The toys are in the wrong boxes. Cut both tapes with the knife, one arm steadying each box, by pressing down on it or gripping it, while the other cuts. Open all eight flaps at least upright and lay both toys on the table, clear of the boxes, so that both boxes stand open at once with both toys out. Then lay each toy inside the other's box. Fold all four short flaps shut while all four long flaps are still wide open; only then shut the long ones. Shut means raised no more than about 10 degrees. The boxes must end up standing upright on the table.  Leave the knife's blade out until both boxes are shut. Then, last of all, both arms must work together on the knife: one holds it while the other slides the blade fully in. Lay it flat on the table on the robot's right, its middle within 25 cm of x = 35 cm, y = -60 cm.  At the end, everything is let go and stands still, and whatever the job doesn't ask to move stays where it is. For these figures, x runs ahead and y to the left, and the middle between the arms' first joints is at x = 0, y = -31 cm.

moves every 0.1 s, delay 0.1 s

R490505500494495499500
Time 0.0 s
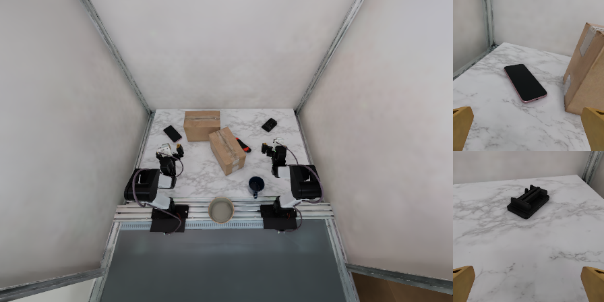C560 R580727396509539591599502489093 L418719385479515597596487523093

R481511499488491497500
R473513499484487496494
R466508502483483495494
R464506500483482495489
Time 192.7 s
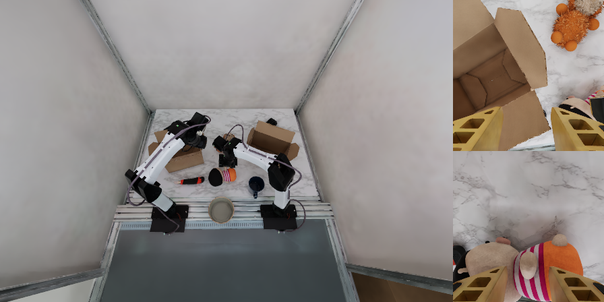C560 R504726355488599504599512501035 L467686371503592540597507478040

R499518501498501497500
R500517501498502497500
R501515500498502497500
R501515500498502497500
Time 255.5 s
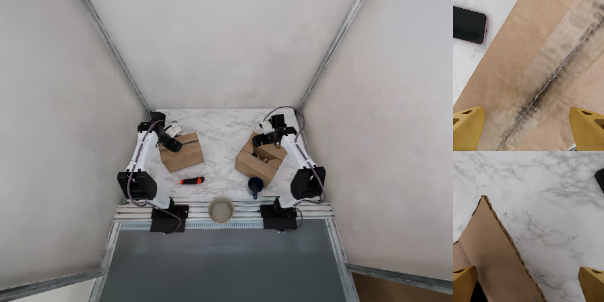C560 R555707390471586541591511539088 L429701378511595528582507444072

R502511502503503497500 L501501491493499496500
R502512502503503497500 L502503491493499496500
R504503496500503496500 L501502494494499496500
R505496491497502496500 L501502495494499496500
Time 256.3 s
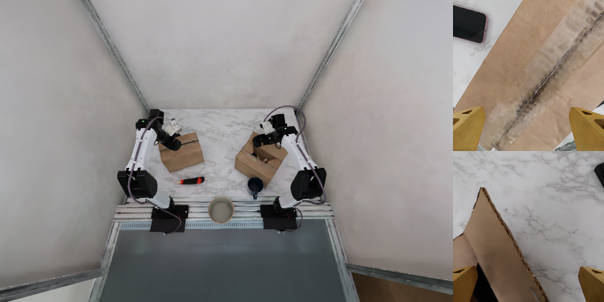C560 R556705388472588539592512538088 L429699377514596524583502445072

R503483505505502497500
R503485506506501497500
R503486506506501497500
R502484507506501497500
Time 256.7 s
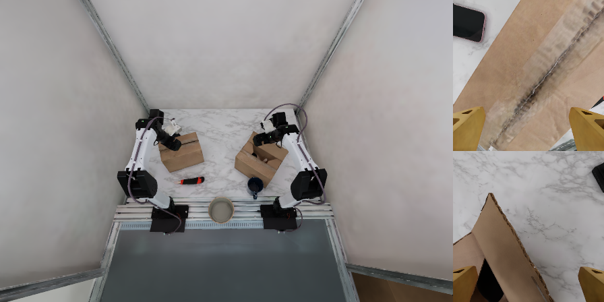C560 R556702387473588539592512538088 L429699377514596524584501445072

R502482508507501497500
R503485508506501497500
R503490506505501497500
R503493505505501497500
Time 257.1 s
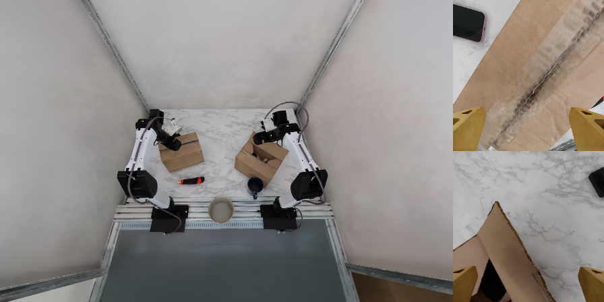C560 R556699388472587541592512538088 L429699377514596524584501445072

R503494505505501497500
R503494506505501497500
R503494506505501497500
R502494505505501497500
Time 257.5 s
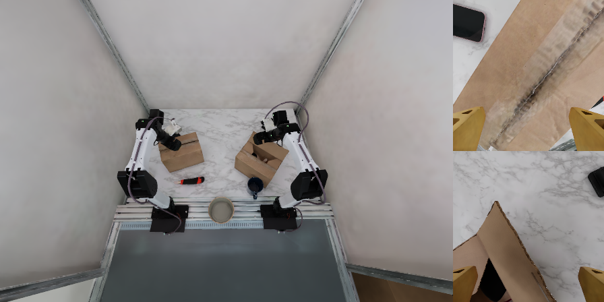C560 R556699388473587541592511537088 L429699377514596524584501445072

R501494505505501498500
R500494505504500499500
R500494504504500500500
R500494503503500501500
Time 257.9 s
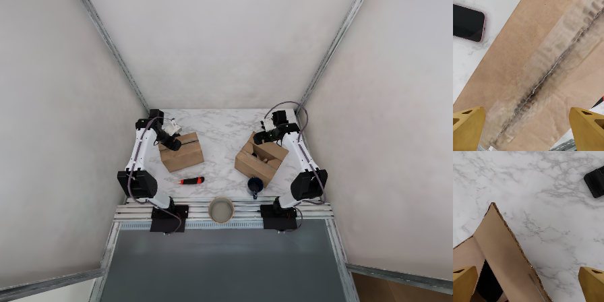C560 R556699389475587542592508537088 L429699377514596524584501445072

R499495502
R500496501
R500496500
R500497499
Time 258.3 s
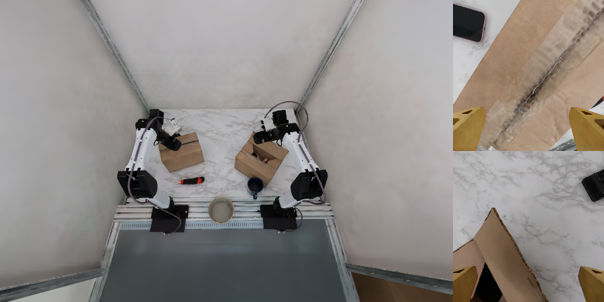C560 R556698390475586544592508537088 L429699377514596524584501445072

hold
hold
hold
hold
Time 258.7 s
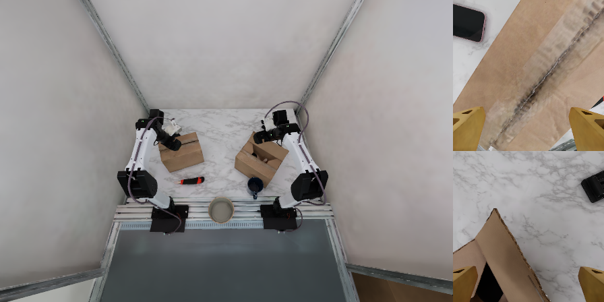C560 R556698390475586544592508537088 L429699377514596524584501445072

R502499498499496502500 L514499498503499498500
R503498497498491505500 L529499496506499496500
R503496495498487507500 L542498494509498494500
R502497495497488506500 L536496495510498494500
R500501491495485507494 L535490498513495493500
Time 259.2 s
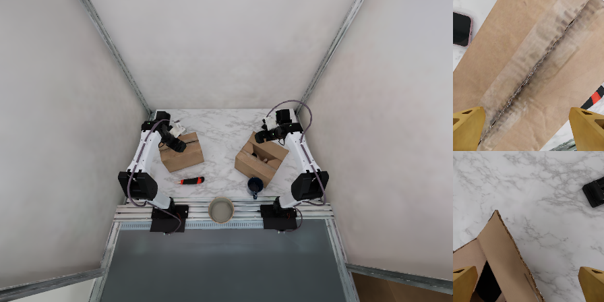C560 R558695390470584545590510542088 L438701375517596524583500445072

R498504488494483508494 L537489501514494492500
R501506487492482509500 L545491499515494491500
R499509489492485507500 L535491501513495492500
R498510488491484508494 L533490502514494492500
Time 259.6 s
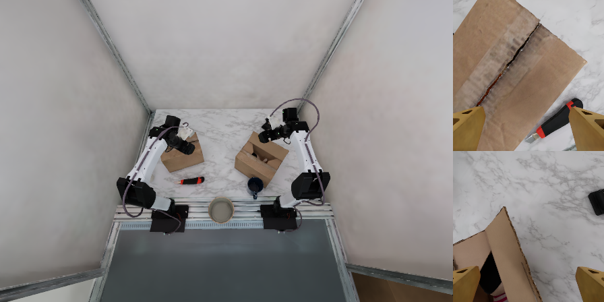C560 R560692389461582542584514552084 L451700372522592532584498446072

R498509485491482509494 L534490502515494492500
R501508484491481510500 L541491499516496492500
R499509485492485509500 L533489500515496493500
R500508484491485510500 L531488503516495493500
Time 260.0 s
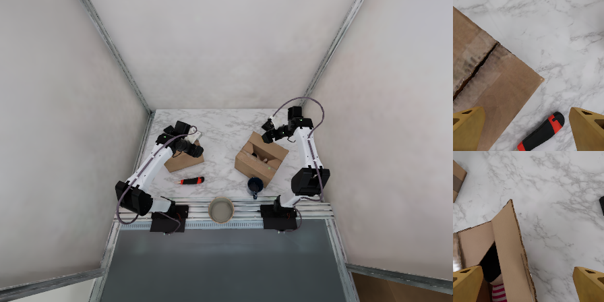C560 R561692388452581535576518562079 L463700370527588539584497446072

R502507484491484511500 L533488503518494492500
R508506486490484513500 L541489500519496491500
R505508486490487512500 L531487502517496492500
R504508489491490511500 L530485504518495490500
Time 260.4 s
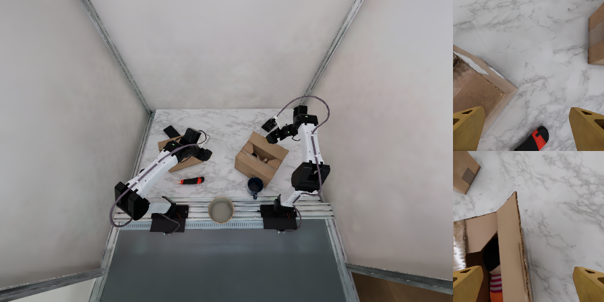C560 R565691387445579528568523570079 L474700367531583546584499446072

R504506494491493511500 L532485503519494488500
R508505500492496512500 L540487497520495487500
R507507500491497511500 L533485500517495488500
R501509494491498510500 L531484501518494487500
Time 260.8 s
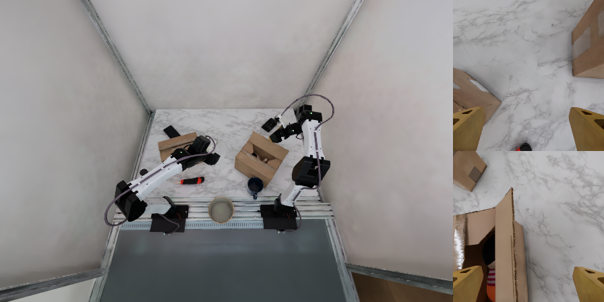C560 R569691388440576525564526573079 L485702364536576554584500445072

R495507491491497509500 L532484500518494486500
R493506491492498508500 L539488494519496486500
R494506491492498508500 L531486497516496487500
R494506492492498507500 L531486498516495487500
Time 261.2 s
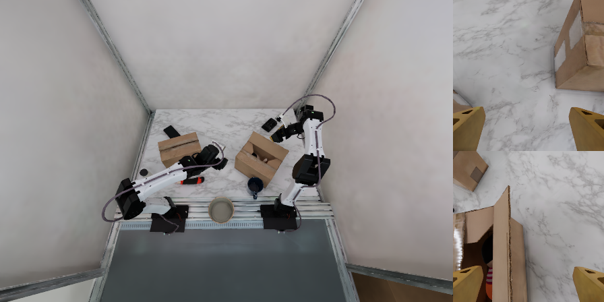C560 R570691389439575523562528573079 L496702359541567562583500444072

R496506493492499506500 L532490497515494487500
R497504495494500504500 L539496491515496487500
R499501496497500503500 L530497493513496489500
R499499497 L527497494511496489500
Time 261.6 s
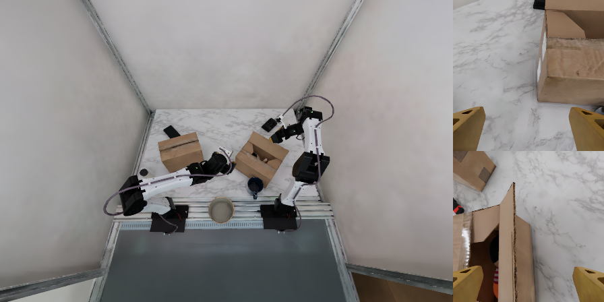C560 R569693387435573518560536572079 L508702355546557568582500443072

L527498492510496488500
L532503485510497488500
L523504489508497491500
L520502491507497491500
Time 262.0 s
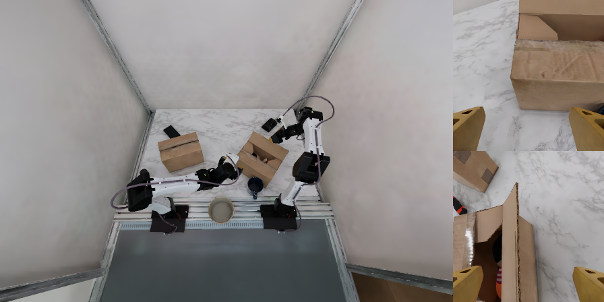C560 R568693387434573518559537572079 L517706350550551570581500442072

L517498494507496490500
L518500492507497491500
L516501491506498492500
L511501494506497493500
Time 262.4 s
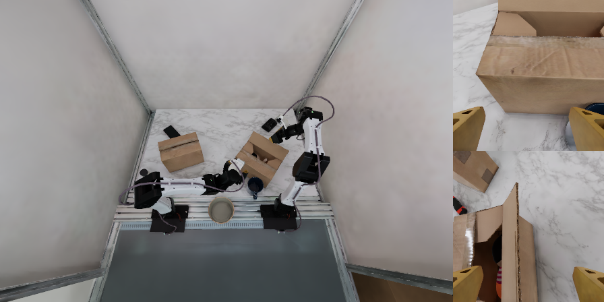C560 R568693387434573518559537572079 L524708346552547571581499441072

L508500496506497494500
L506500497505497495500
L505501497505497495500
L504500497505497496500
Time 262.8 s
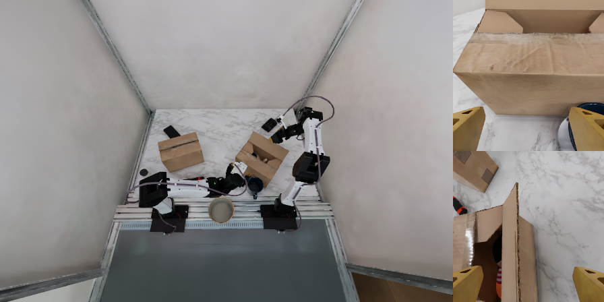C560 R568693387434573518559537572078 L527710344553544572580500441072

L504500497505497496500
L504500497504497496500
L503499498504497496500
L502497500504497495500
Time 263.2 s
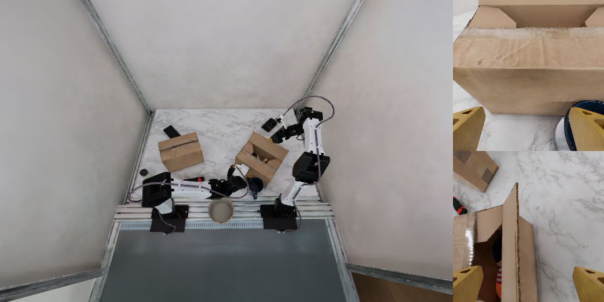C560 R568693387434573518559537572078 L529712342553544573580501441072

L501494501504497495500
L500493501503497495500
L499493501503497495500
L499493501503498495500
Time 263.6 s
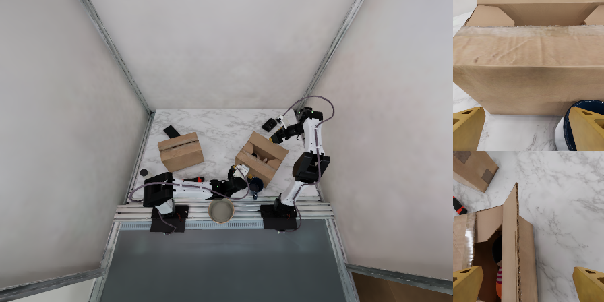C560 R568693387434573517559537572078 L529713342553543573581502441072

L499494501503498495500
L499495500503498496500
L499497500502498497500
L499497500
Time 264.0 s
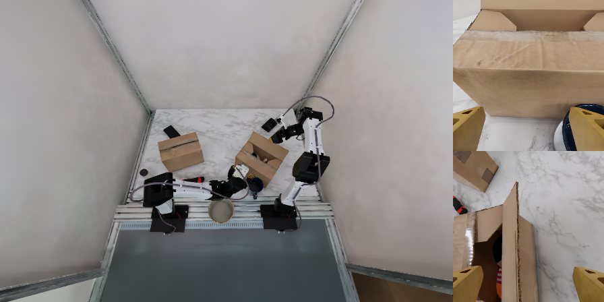C560 R568693386434573517559537572078 L530711342553540575582500442072

hold
hold
hold
hold
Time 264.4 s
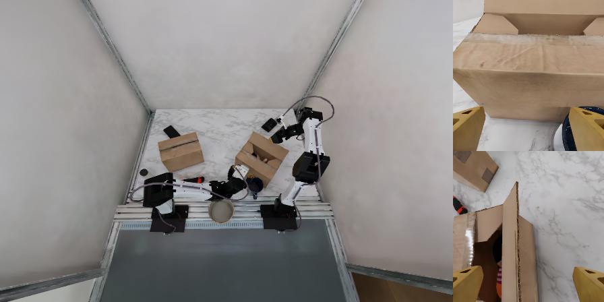C560 R568693387434573517559537572078 L529711343553538576582500443072

hold
L504501506500502501500
L507502513500503501500
L511502518500504500500
L515503521500505501500
L517500518500505500500
L519494514500505499500
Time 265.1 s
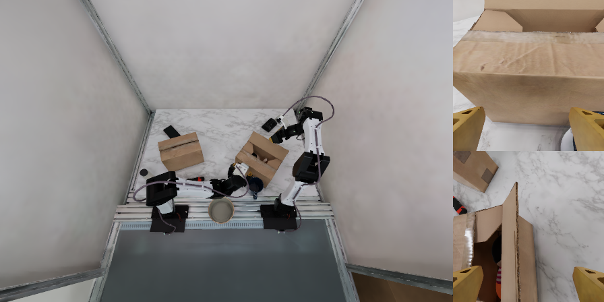C560 R568693387434573517559537572078 L530714347552540576582501443072

L520489512500505497500
L519487513500504497500
L516489511500504498500
L515491510500504498500
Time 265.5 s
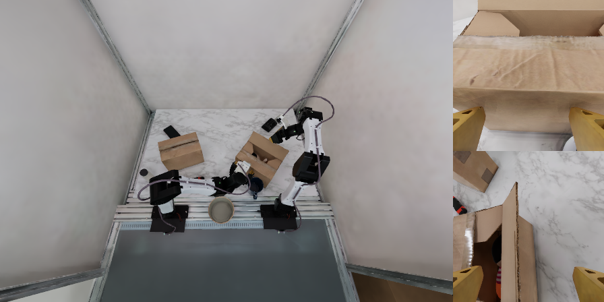C560 R568693387434573517559537572078 L532714349553540575581501442072

L515492510501504499500
L514492510501503499500
L515491512501503498500
L515490513500503498500
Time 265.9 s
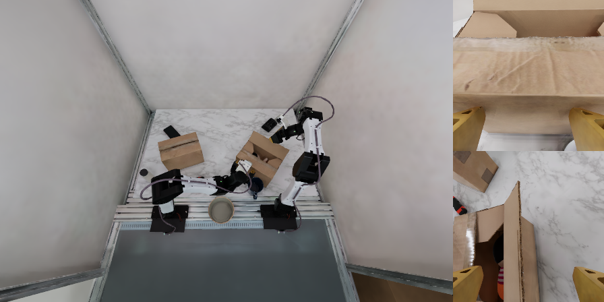C560 R568693387434573517559537572078 L534714350553540574581501441072

L514490513500502498500
L513490511501502498500
L510492508501503498500
L509492507500503498500
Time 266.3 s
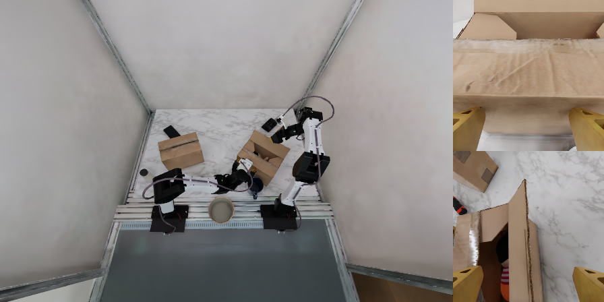C560 R569693387434573517559537572078 L535714352554540574581501441072

L509492507500503498500
L509492507500502498500
L508493505
L506494503
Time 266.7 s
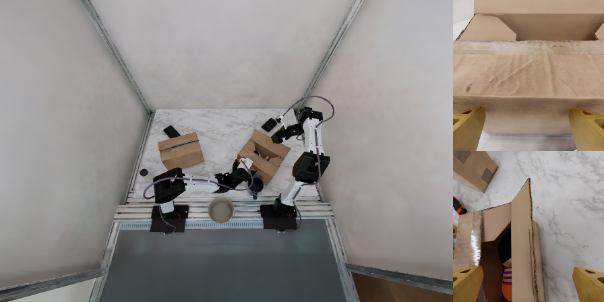C560 R569693387434573517559537572078 L536713353555540574580500440072

L503497501
L501499500
hold
hold
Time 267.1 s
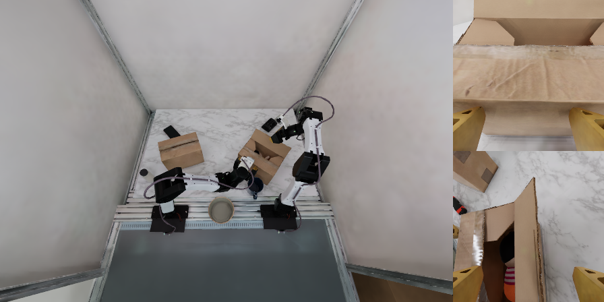C560 R569693387434573517559537572078 L537712354556539573580499440072

R494506503501500497500
R489513507503499494500
R485517509504499492500
R481518512505498490500
R481519511503499490500
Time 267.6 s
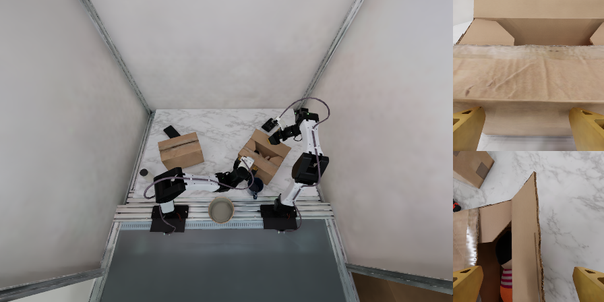C560 R565697387437576517560533573078 L537712354556539573580499440072

R483520509502499490500
R487513504502501493500
R490505499502501496500
R492496496502502498500
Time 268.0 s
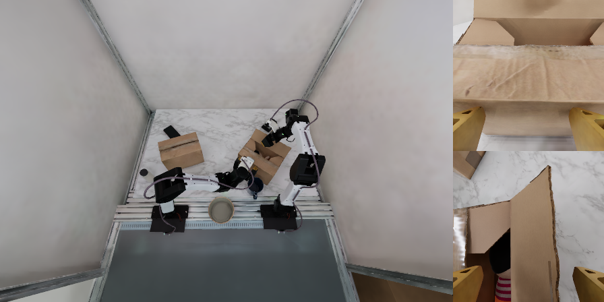C560 R560703387443581515560529574078 L537712354556539573580499440072

R491492495502502499500
R489488493500503500500
R488486491499504501500
R486483488497506502500
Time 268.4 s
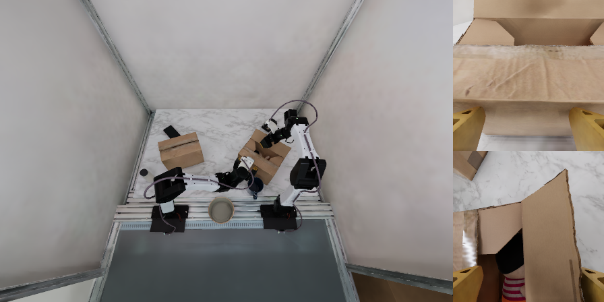C560 R557700384444581518562527574078 L537712354556539573580499440072

R485482484496508503500
R482486480495509503500
R480491477493510504500
R479499480494511505500
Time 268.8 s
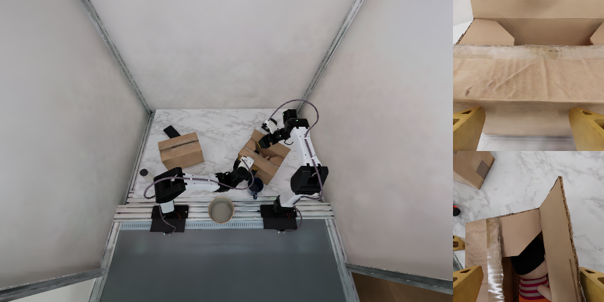C560 R553694379443580521566529569078 L538712354556539573580499440072

R479504485495512505500
R481510490496512506500
R481513495497512506500
R485519497497510505500
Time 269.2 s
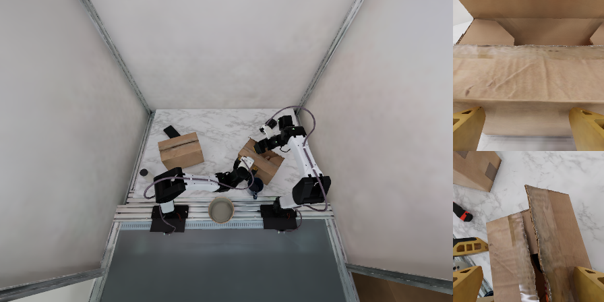C560 R547696371442579521571536560078 L538712354556539573580499440072

R488523497497509504500
R492519501498507503500
R495514505500505502500
R496512507500503501500
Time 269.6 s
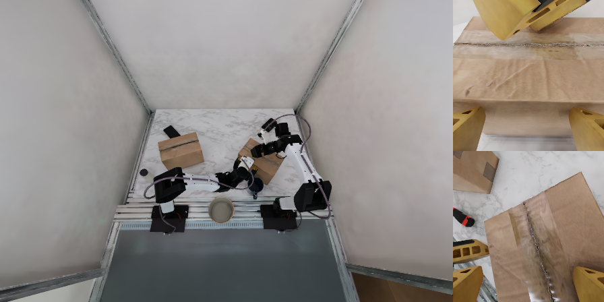C560 R544702368441577524574541553078 L538712354556539573580499440072

R497514506
R497517505
R497519504
R498522503496500499500
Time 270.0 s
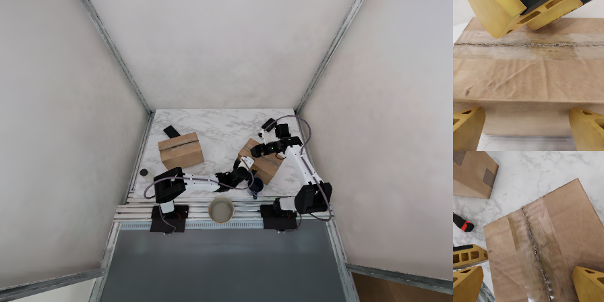C560 R544702369440575527574540553078 L538712354556539573580499440072

R498524502495500499500
R501513496491500498500
R505502490487500497500
R507486497490500498500
